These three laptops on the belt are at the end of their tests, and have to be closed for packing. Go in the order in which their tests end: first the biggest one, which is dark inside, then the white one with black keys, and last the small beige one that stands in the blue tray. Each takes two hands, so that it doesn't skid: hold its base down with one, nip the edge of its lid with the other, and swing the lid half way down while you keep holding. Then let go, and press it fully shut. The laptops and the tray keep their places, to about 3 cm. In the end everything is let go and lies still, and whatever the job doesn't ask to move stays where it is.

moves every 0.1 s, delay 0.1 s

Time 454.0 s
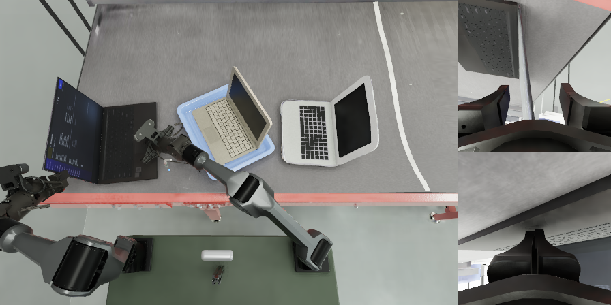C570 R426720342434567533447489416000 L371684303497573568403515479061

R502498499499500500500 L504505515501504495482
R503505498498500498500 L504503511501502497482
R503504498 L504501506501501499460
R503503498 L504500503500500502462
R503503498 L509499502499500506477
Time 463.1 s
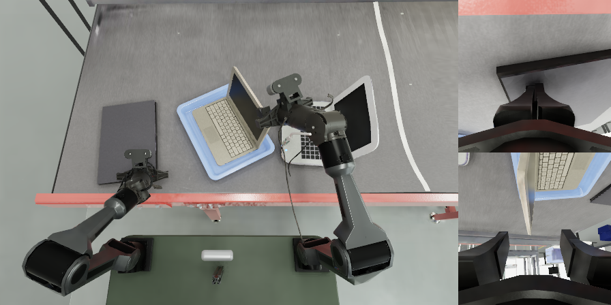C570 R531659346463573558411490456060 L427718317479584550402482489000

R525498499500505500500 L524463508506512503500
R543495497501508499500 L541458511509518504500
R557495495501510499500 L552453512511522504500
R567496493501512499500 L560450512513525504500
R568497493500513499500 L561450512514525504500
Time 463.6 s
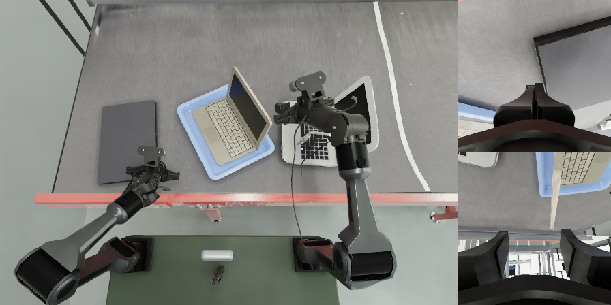C570 R550655347472570565405491469060 L446706319489580559403480510000

R567497492500513499500 L562450511514526505500
R566498492500512499500 L562449511515526506500
R566499491500512500500 L562450510516525506500
R565499491500512501500 L563451510516525506500
R563500491500512502500 L563450509517525505500
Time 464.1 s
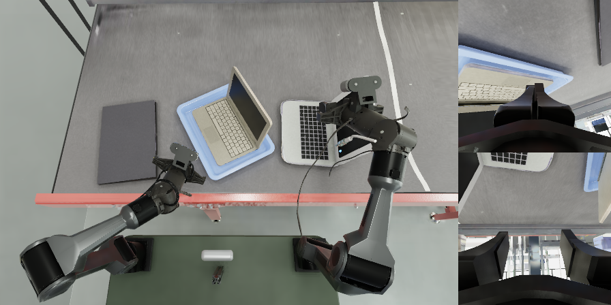C570 R580653345488569571401493490060 L473692321507571570412472538000

R561501492500511502500 L564449508518525505500
R559508493499510504500 L564447507519524505500
R558515493498509505500 L565445506519524504500
R551522493498508507500 L561446505519523503500
R544525493498507508500 L557447504519522502500
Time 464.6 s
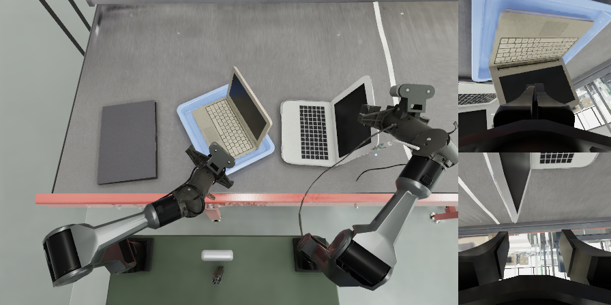C570 R607654342501568574401492509060 L500680322525561575429459557000

R532528494498504508500 L548450504517519501500
R524530495498503508500 L541451503516517500500
R514527497498501508500 L529455503514513499500
R508522499499501507500 L520458503513510498500
R502516500499500506500 L513461503511508497500
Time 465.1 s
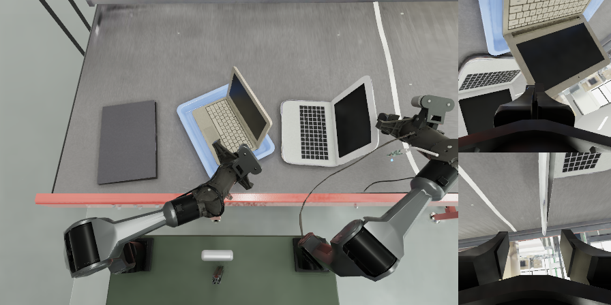C570 R618662340503569572402487516060 L516675322536555575442451565000

R499513500500499506500 L509462503510507497500
R497510500500498505500 L505463503509506497500
R496509500500498505500 L503464503509505496500
R495508500499498505500 L502465503508504496500
R495507500499498505500 L502465503508504495500
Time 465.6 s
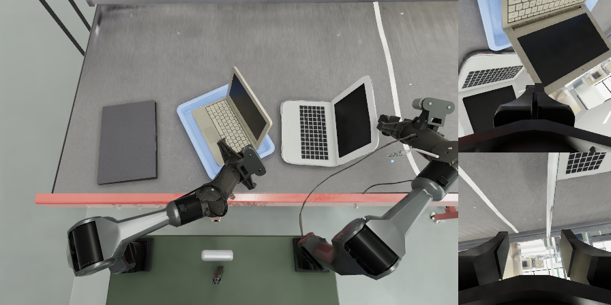C570 R619663340503569572402487517060 L518674322538555575444449565000

R494507500499498505500 L501465503508504495500
R494507500500499505500 L500469502507503496500
R494506499500498505500 L499477502505501497500
R495504499499498504500 L498488502
R497502499 L498496502
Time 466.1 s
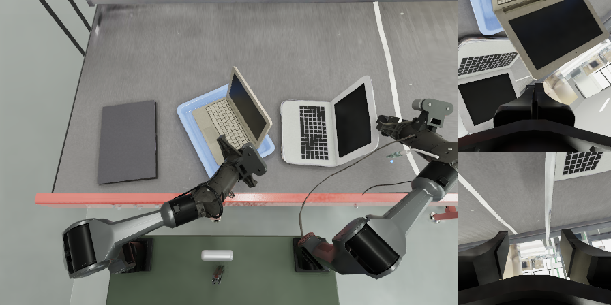C570 R618665340500569572403483516060 L519666322542548577444447564000

R498501500
hold
hold
hold
hold
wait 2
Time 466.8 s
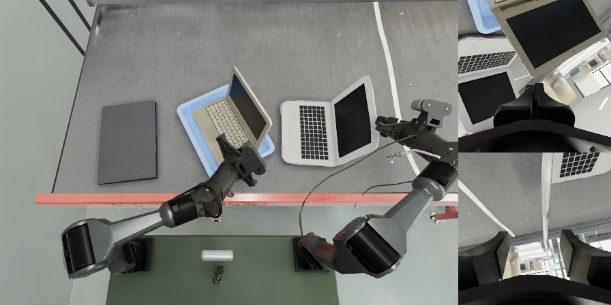C570 R618665340499570572403482515060 L518666323542548577444447563000

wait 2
L511509500500502501500
L521517501500503502500
L537530502500506503500
L549540501499508504500
L555544500499509504500
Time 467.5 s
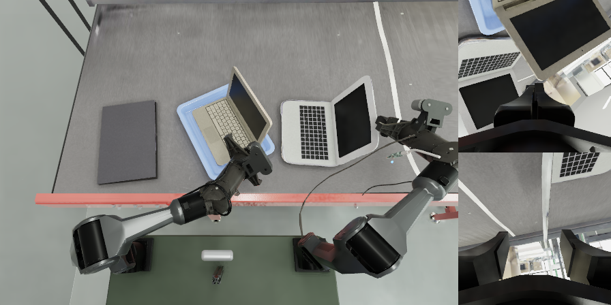C570 R618665340499570572403483515060 L527673325543549576449444565000

L555544501500508504500
L552543504501507503500
L549541507501506502500
L542537511502503500500
L536533514502501499500
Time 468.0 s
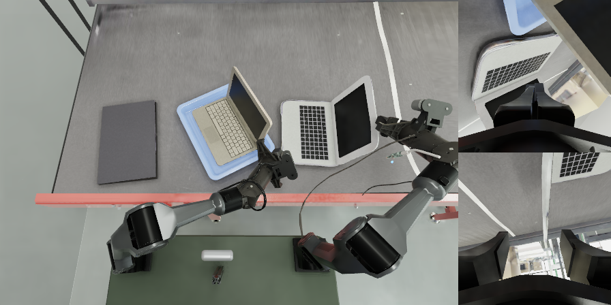C570 R618665340499570572403483515060 L548694328547551572461440569000

L527524515502498498500
L520517515503497498500
R498504500499499501500 L511512513502496497500
R497508501498498502500 L505510512501496497500
R494515502496496504500 L502507512501496497500
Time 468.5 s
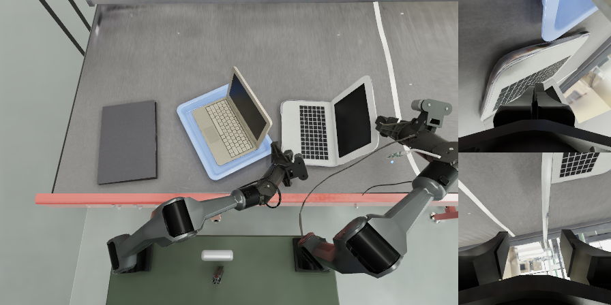C570 R618666340498570571403482515060 L558709333548550572462438568000

R493520502495495505500 L502504512501496497500
R491523503494494505500 L500501509501497497500
R489524503494493505500 L499499506500497497500
R489523502495494504500 L497499503499496498500
R489522502496494503500 L495505502498496499500
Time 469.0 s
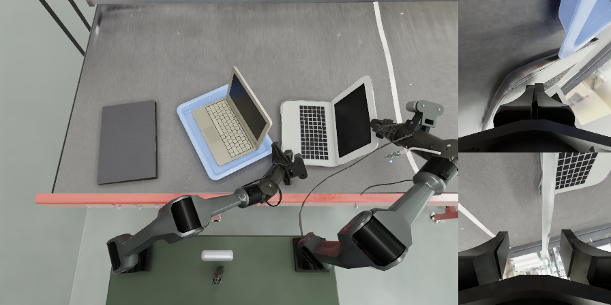C570 R616674341489574566404476512060 L559714335548550572462437568000

R490518501497496502483 L493510501497496500500
R491514501498497501483 L492514500496496501500
R492508500499498499460 L492514500496496501500
R492505500499498498464 L492513500497496501500
R486501500498498493479 L492513500497496501500
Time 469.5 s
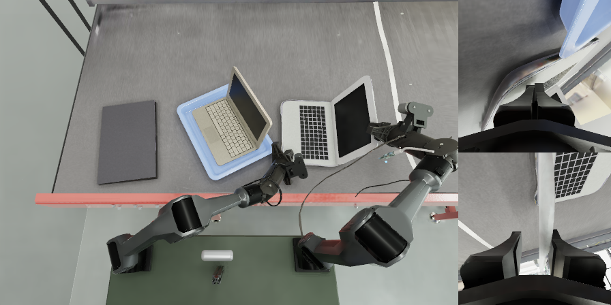C570 R613678342485576564404474509012 L559714335548549573461438568000

R482499499497498489500 L492513500496496501500
R475498499495499482500 L492513500497497501500
R468498499494499477500 L492513500497497501500
R464501500493499475500 L492513500497497501500
R464503500493500474500 L493512499498497502500
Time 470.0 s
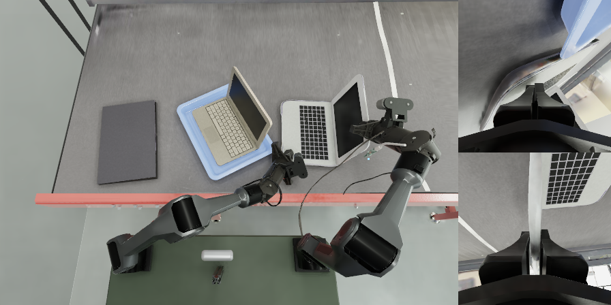C570 R603677342501581559400496507009 L559714335548550573460439568000

R465506501493501474500 L493512499498498502500
R465509501494501474500 L493512500498498502500
R466512501494501475500 L493511500498498502500
R466515501494501475500 L493511499498498503500
R467518501493501474500 L493512499498498503500
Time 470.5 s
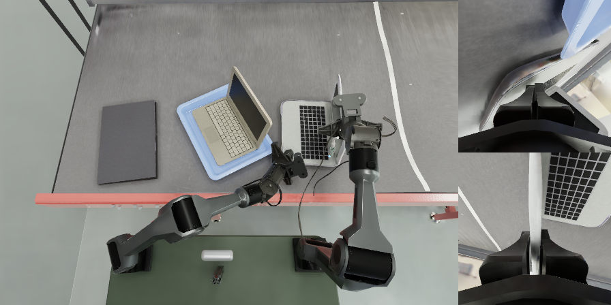C570 R588679342529581552405530507009 L559714335548550573459439568000

R468520500493502473500 L493511500499498503500
R472520500493502474500 L493511500499498503500
R477519500495502476500 L493511500499498503500
R485515500496501480500 L494510500499498503500
R490511500497501483500 L494510500499498503500
